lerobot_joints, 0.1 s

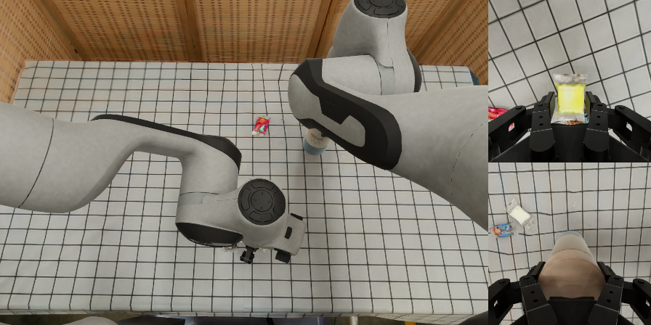R joints 4 8 5 -125 -2 133 54, 540 -160 188, 0 -1 -100, -100 -2 0, 60. L joints -131 -41 99 -152 68 136 -28, 282 -19 63, 0 0 -100, -96 29 0, 38. Camera 157 -1 863, 36 3 -93, 7 -100 0
{"right_j1.pos": 4.4, "right_j2.pos": 7.5, "right_j3.pos": 5.3, "right_j4.pos": -125.5, "right_j5.pos": -1.6, "right_j6.pos": 132.8, "right_j7.pos": 54.3, "right_grip.pos": 71, "left_j1.pos": -130.9, "left_j2.pos": -41.3, "left_j3.pos": 98.9, "left_j4.pos": -152.0, "left_j5.pos": 68.0, "left_j6.pos": 135.6, "left_j7.pos": -28.0, "left_grip.pos": 45}

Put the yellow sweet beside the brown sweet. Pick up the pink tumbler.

{"right_j1.pos": 4.3, "right_j2.pos": 7.2, "right_j3.pos": 5.4, "right_j4.pos": -125.2, "right_j5.pos": -1.1, "right_j6.pos": 132.2, "right_j7.pos": 53.8, "right_grip.pos": 24, "left_j1.pos": -136.9, "left_j2.pos": -41.3, "left_j3.pos": 102.0, "left_j4.pos": -149.2, "left_j5.pos": 67.4, "left_j6.pos": 135.8, "left_j7.pos": -32.9, "left_grip.pos": 0}
